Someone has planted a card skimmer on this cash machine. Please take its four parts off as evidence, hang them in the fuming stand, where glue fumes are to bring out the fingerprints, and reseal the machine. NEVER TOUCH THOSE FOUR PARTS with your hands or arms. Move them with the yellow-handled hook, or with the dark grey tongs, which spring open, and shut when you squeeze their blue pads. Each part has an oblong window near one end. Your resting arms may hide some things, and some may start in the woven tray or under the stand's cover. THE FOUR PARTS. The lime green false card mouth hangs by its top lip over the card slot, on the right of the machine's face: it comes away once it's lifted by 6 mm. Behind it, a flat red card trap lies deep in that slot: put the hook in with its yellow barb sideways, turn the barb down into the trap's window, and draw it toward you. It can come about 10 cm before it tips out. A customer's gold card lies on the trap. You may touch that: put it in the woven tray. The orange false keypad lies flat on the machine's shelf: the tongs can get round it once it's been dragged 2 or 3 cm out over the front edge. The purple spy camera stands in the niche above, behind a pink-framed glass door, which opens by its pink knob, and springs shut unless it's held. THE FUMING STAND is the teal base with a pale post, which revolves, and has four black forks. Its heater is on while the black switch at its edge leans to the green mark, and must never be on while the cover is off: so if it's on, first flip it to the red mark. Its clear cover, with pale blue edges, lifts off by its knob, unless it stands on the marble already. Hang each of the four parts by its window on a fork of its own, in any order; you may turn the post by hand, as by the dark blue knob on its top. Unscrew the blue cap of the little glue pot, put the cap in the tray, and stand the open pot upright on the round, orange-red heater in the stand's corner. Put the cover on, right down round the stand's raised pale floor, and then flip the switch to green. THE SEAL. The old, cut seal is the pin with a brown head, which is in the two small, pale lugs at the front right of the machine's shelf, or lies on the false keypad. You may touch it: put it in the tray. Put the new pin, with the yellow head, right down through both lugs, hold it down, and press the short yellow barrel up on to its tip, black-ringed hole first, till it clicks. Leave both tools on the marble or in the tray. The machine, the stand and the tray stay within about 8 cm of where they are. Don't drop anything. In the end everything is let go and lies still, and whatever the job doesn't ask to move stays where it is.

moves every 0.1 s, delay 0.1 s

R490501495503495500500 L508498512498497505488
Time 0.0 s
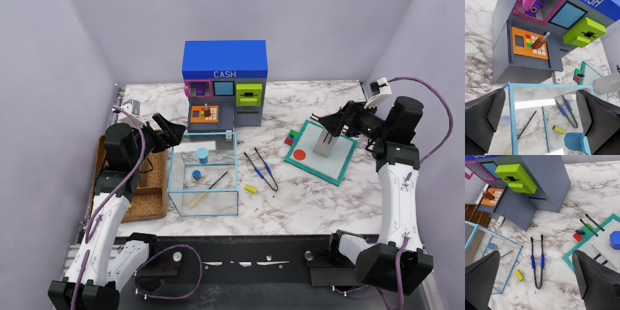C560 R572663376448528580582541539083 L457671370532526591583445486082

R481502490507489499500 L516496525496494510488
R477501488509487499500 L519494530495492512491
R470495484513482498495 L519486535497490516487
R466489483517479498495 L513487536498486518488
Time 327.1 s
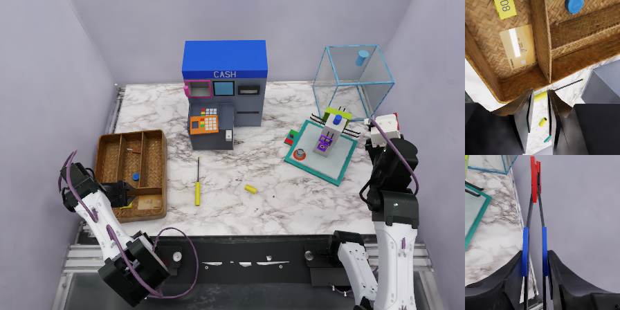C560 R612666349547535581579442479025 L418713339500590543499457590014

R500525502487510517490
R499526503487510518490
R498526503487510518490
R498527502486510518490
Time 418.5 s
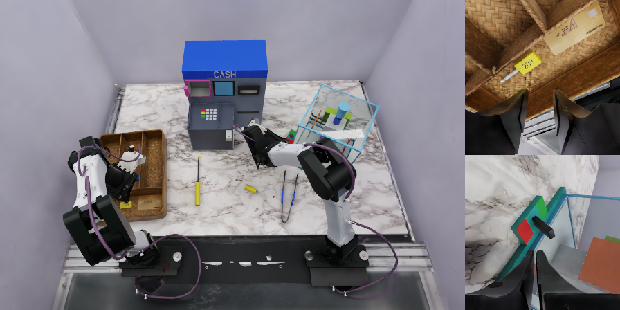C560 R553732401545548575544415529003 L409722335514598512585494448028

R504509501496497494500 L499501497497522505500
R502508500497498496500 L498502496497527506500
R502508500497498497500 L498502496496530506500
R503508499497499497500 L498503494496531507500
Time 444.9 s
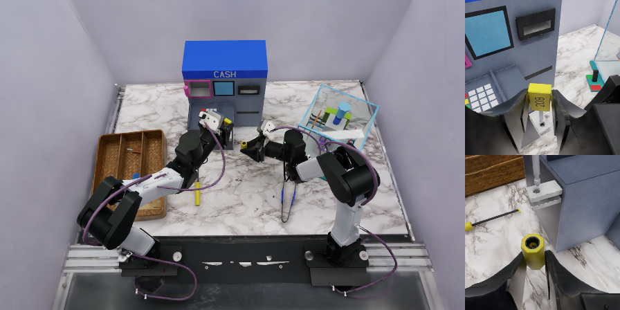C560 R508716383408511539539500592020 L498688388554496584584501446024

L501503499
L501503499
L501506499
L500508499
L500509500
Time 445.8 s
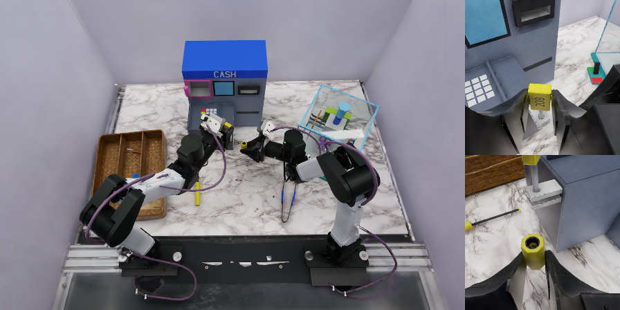C560 R508717383408511539539500592020 L498693388554500584584501446024

L500502501503500498500
L500501501503500498500
L500501501503500498500
L500499501503500498500
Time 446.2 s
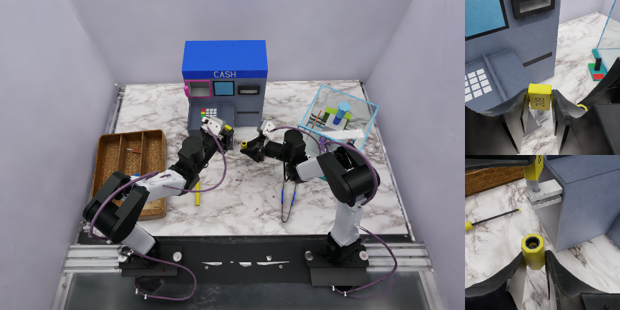C560 R508717383408511539539500592020 L498697388554501584584501446024

L500498501503500498500
L500499501503500498500
L500500501503500498500
L499500501504500498500
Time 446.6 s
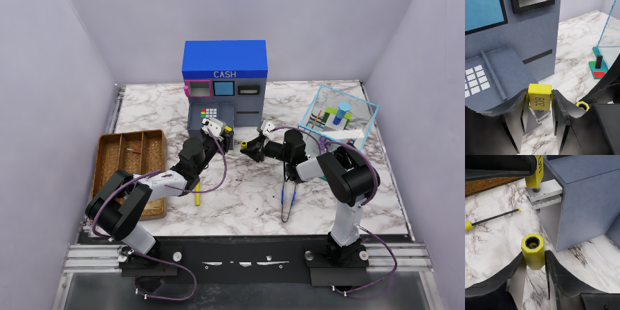C560 R508717383408511539539500592020 L498699388554501584584501446024

L499500501504500498500
L499500501504500498500
L500499501503500498500
L500501501503500498500
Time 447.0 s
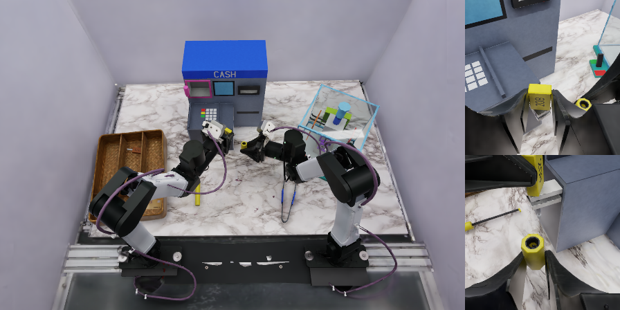C560 R508717383408511539539500592020 L498701388554500584584501446024

L499503501
L500505501
L500505501
L500505501
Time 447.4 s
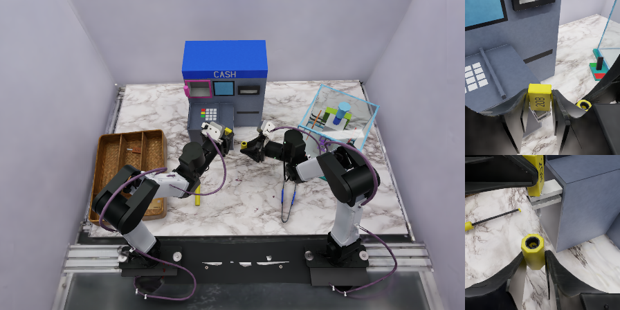C560 R508717383408511539539500592020 L498701388554497584584501446024

L499505500
L499505500
L499505500
L499505500
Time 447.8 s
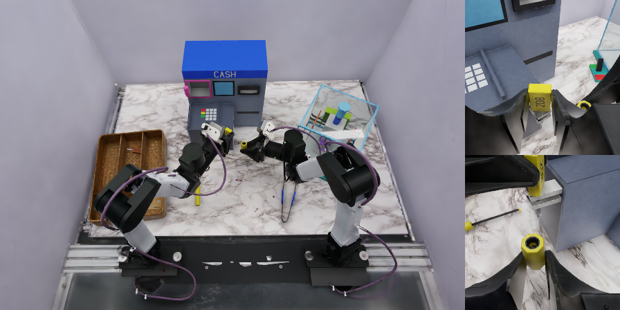C560 R508717383408511539539500592020 L499701388553496584584501447024

L499505500
L499504500
L500504500
L500505500
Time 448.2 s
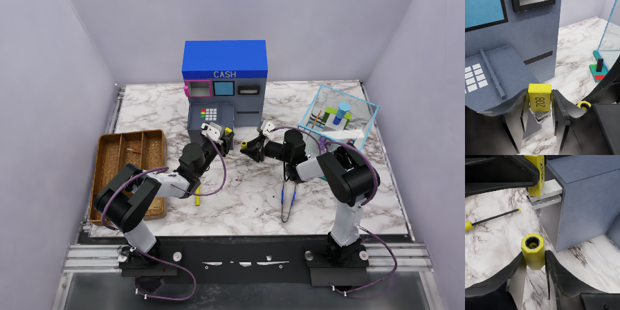C560 R508717383408511539539500592020 L499701388554495584584501446024

L500504500
L500504500
L500504499
L501504499
L501504499
L501504499
L500504499
L500504500
L500504500
L500504499
L501504499
L500503499
L500503499
L500503500
L500503500
R496510502 L500503500
R491519504 L500502500
R487527507
R484525509
R479511511505500502490
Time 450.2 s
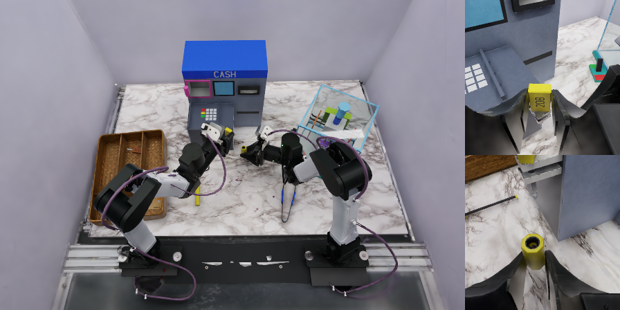C560 R508727383409516539540504592020 L499701388554495584584501446024

R476498515508500504490
R474488518509500505490
R474485518509500505490
R480484514507501504490
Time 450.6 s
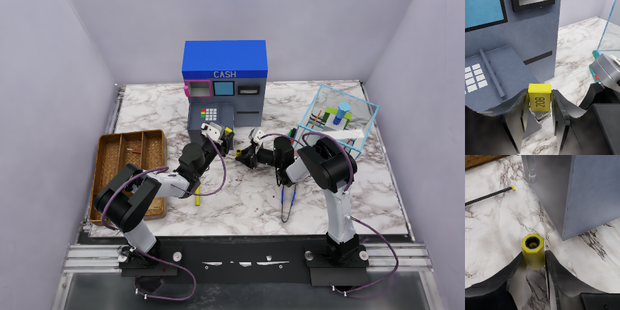C560 R503734385409517538539504592020 L499701388554495584584501446024

R481484512506501504490
R483484511505500504490
R482485512505500504490
R484487510504500503490
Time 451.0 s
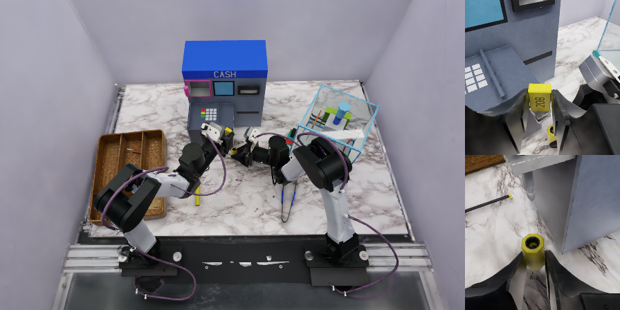C560 R499733387409515539540502592020 L499701388554495584584501446024

R487488507503500503490
R490488506503500502490
R492489505503500502490
R493489505503499502490
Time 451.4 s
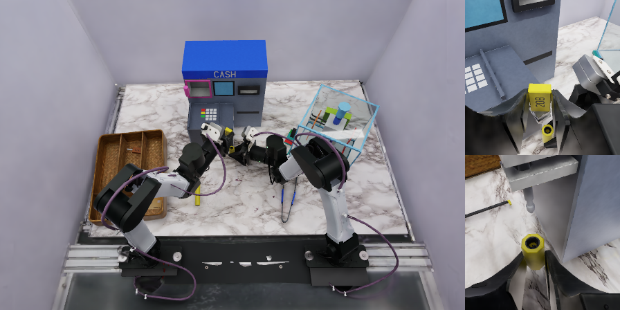C560 R497733388409514539540501592020 L499701388554495584584501446024

R493489505503499502490
R493489505503499502490
R494488504502499502490
R496489501
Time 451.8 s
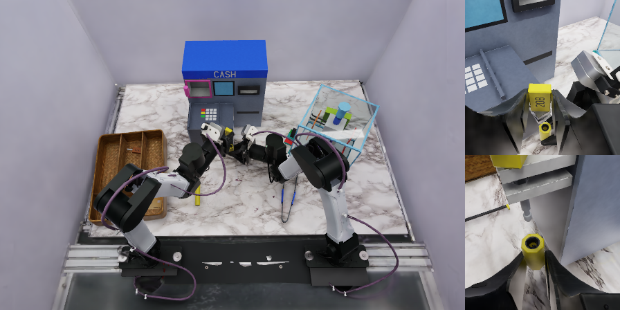C560 R496731389409512540540500592020 L499701388554495584584501446024

R498490499
R499488499
R499487500
R499486500
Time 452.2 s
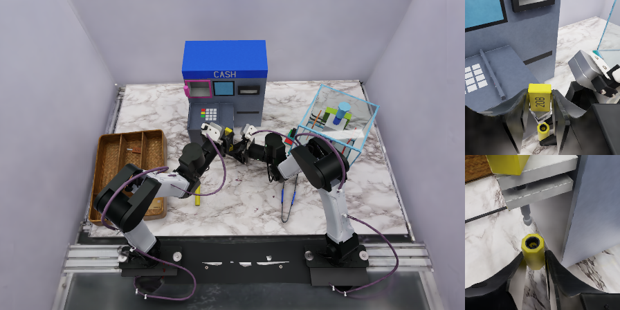C560 R496731389409513539540501592020 L499701388554495584584501446024

R499484501
R499483501503500502490
R499483501503500502490
R499483501503500502490
R499483501503500502490
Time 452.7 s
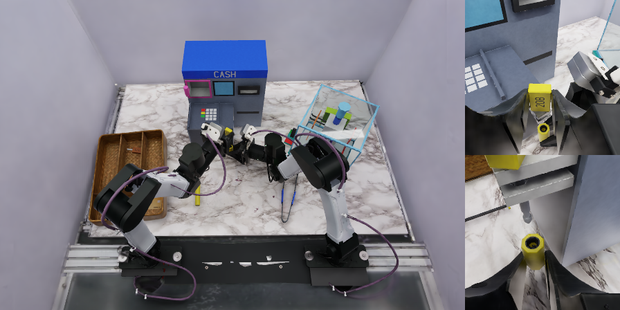C560 R496732389409514539540502592020 L499701388554495584584501446024

R499486501502500502490
R499492501
hold
R500503500
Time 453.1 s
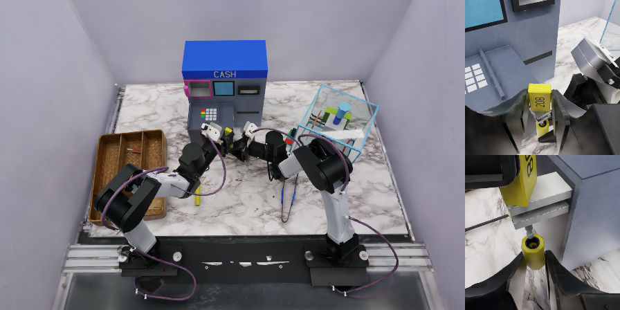C560 R495727389409511540540500592020 L499701388554495584584501446024

R500503500
R500503500
R500503500
R500503500
R500502500
R500502500
R500502500
R500502500
R500502500
R500502500
R500502500
R500502500
R500502500
R500502500
R499502499
R498502499
R498501499
R499501499
R500501500
hold
